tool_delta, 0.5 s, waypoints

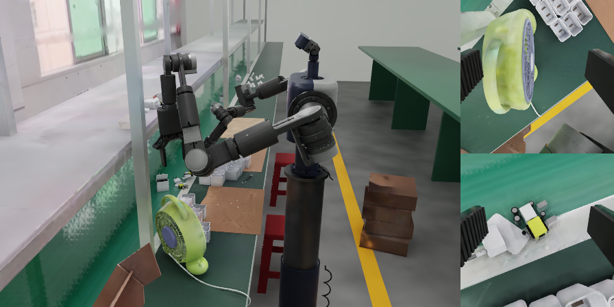R -198 807 2051, -55 78 31, 48 0 88, 74. L -188 530 1358, 4 100 0, 78 -3 62, 75. Camera 874, 0 34 94, 100 0 0

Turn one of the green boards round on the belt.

R502499502500502501500 L501501501
